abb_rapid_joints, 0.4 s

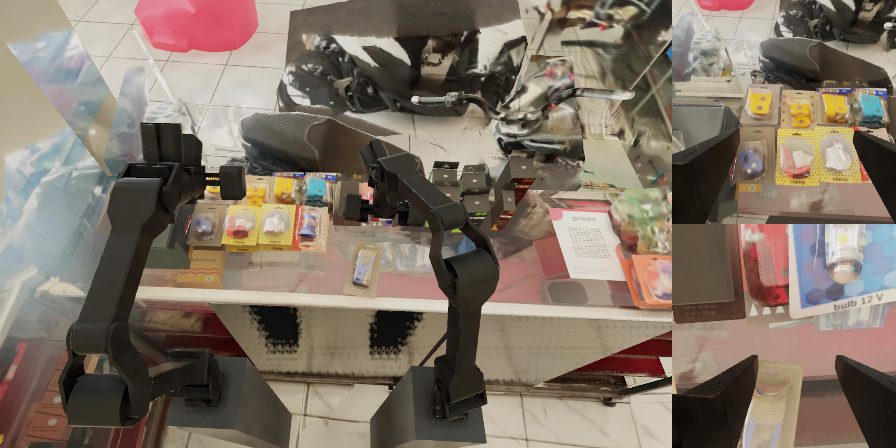R joints 21 115 91 -57 5 25, 392 -113 72, 16 -2 -99, -7 -100 1, 55. L joints 1 70 73 -45 1 0, 349 256 274, 74 1 -68, 2 -100 1, 86. Camera -124 -20 852, 54 2 -84, 5 -100 1
T_ROB_R: MoveAbsJ [21.4,115.3,91.1,-57.5,4.7,24.6], vmax, fine, tool0;
T_ROB_R: g_MoveTo 54.9;
T_ROB_L: MoveAbsJ [1.2,70.1,73.2,-45.4,0.5,-0.1], vmax, fine, tool0;
T_ROB_L: g_MoveTo 86.0;

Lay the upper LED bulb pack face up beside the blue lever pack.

T_ROB_R: MoveAbsJ [18.7,120.2,99.0,-60.8,4.2,20.6], vmax, fine, tool0;
T_ROB_R: g_MoveTo 55.7;
